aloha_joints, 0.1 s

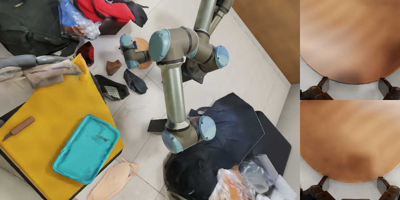R joints 1 -3 142 -217 -76 -308, 202 -372 8, 24 19 -95, 62 -78 0, 87. L joints 37 -18 98 -170 -108 -90, 387 -225 7, -25 -19 -95, -61 79 1, 88. Camera 603 389 1247, -36 -27 -89, -86 -28 43
[0.649, -0.315, 1.704, -2.975, -1.888, -1.573, 1.00, 0.020, -0.058, 2.471, -3.794, -1.331, -5.377, 0.99]

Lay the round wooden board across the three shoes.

[0.648, -0.315, 1.704, -2.976, -1.888, -1.573, 1.00, 0.018, -0.050, 2.468, -3.796, -1.331, -5.380, 1.00]
